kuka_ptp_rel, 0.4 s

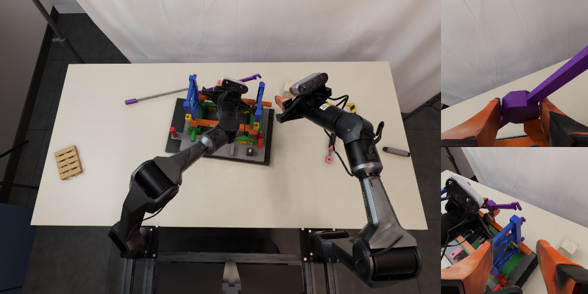R joints 6 79 -68 43 41 -46, 382 -161 328, 68 48 -55, 54 -84 -7, 50. L joints -37 124 -92 79 42 -77, 494 11 197, 91 4 -42, -14 -92 -38, 39. Camera 2 -3 980, 33 3 -94, 2 -100 -3

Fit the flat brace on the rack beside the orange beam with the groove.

R: GRIP(50.4)
L: PTP_REL {A1 -0.13, A2 0.04, A3 1.21, A4 2.48, A5 0.25, A6 -0.68}
L: GRIP(0.0)
